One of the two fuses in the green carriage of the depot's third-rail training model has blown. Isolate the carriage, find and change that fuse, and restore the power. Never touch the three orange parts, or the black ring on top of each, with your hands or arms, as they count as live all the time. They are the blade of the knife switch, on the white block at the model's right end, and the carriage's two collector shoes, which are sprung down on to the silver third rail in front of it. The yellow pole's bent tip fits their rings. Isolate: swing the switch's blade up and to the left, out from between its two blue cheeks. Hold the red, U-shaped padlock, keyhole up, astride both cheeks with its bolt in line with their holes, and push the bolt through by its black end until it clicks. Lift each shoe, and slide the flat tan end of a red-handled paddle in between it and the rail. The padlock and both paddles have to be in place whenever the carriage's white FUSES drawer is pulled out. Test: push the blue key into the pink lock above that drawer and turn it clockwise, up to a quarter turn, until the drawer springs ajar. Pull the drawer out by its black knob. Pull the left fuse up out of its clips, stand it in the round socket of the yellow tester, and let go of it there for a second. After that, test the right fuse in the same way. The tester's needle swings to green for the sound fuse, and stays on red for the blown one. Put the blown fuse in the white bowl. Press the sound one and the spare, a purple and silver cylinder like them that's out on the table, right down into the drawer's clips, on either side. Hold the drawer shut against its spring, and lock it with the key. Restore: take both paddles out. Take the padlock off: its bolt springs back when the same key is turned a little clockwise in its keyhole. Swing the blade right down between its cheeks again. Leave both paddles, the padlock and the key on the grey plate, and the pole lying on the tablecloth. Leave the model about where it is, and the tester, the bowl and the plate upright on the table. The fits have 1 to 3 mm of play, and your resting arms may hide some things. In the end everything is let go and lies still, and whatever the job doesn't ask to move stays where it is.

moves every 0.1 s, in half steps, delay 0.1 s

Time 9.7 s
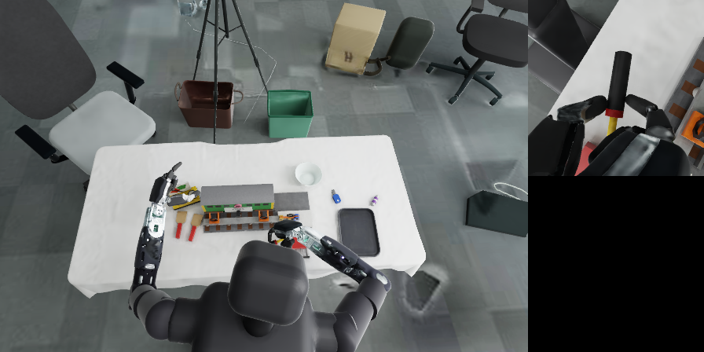C563 R523780325462588472439499580021e601749284 L442740373570519569448448568097e416754274

R550500503499488498490e532452499
R564502499500480500490e536442498
R578504506502478496490
R548502504500486497490
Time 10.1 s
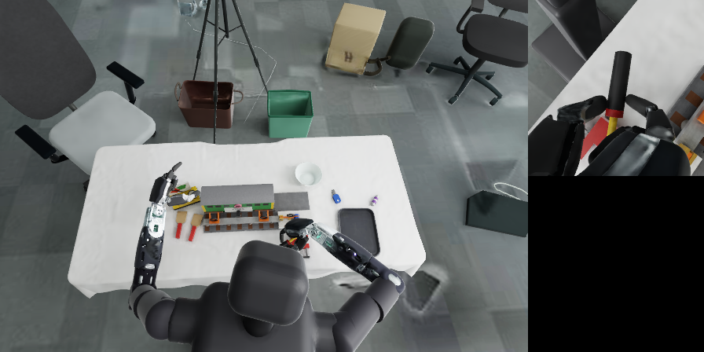C563 R535780325467588467429500570021e607741282 L442740373570519569448448568097e416754274

R547506502500486500490
R562508498500480503490e519460496
R574512502500480500490e520452497
R551506504500486497490
